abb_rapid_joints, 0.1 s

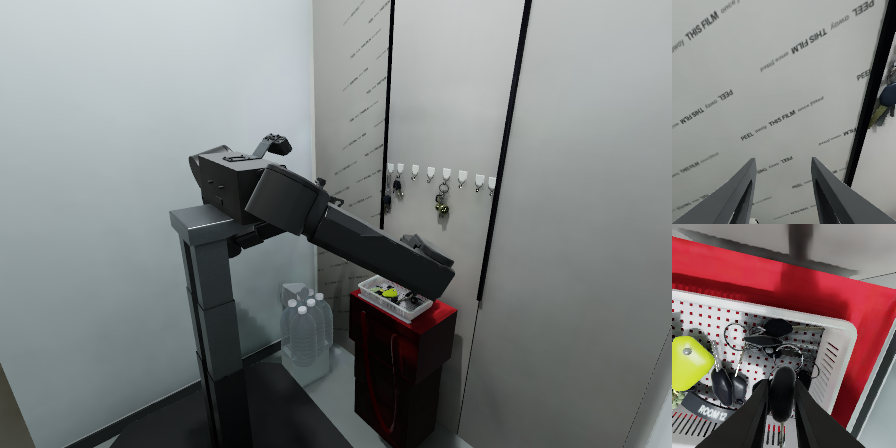R joints -56 25 78 -75 -68 -34 68, 632 -140 267, 15 4 -99, 25 -97 0, 20. L joints 14 -31 -23 112 22 33 -25, 614 269 488, 100 6 -2, 6 -100 -1, 42. Torso joints 139. Base. Camera -207 -788 878, 57 75 -34, 79 -61 0
T_ROB_R: MoveAbsJ [-56.0,25.0,77.8,-74.7,-68.3,-34.2,67.8], vmax, fine, tool0;
T_ROB_R: g_MoveTo 19.6;
T_ROB_L: MoveAbsJ [13.8,-31.4,-22.9,112.4,22.3,33.4,-25.3], vmax, fine, tool0;
T_ROB_L: g_MoveTo 42.3;
Set_torso [139.2];
Set_base [0.0,0.0,0.0];

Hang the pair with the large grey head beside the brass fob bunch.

T_ROB_R: MoveAbsJ [-57.6,26.0,77.8,-76.9,-68.5,-35.3,69.6], vmax, fine, tool0;
T_ROB_R: g_MoveTo 0.0;
T_ROB_L: g_MoveTo 43.5;
